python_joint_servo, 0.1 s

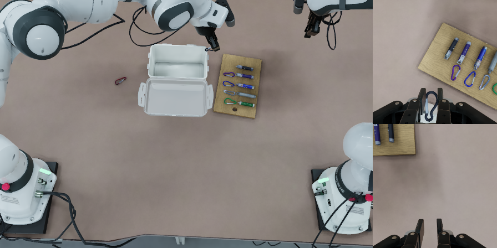R joints -27 14 36 -124 -10 134 -64, 547 -444 159, 0 0 -100, 98 -17 0, 23. L joints -26 50 -33 -81 21 140 12, 494 -101 132, 5 -33 -94, -95 -30 5, 21. Camera -271 -11 1123, 41 1 -91, 3 -100 1
right.servo_j([-0.465, 0.240, 0.636, -2.163, -0.175, 2.332, -1.119])
right.gripper.move(0.023)
left.servo_j([-0.445, 0.875, -0.581, -1.414, 0.374, 2.452, 0.215])
left.gripper.move(0.021)

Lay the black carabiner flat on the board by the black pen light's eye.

left.servo_j([-0.514, 0.991, -0.587, -1.255, 0.405, 2.442, 0.316])
left.gripper.move(0.000)
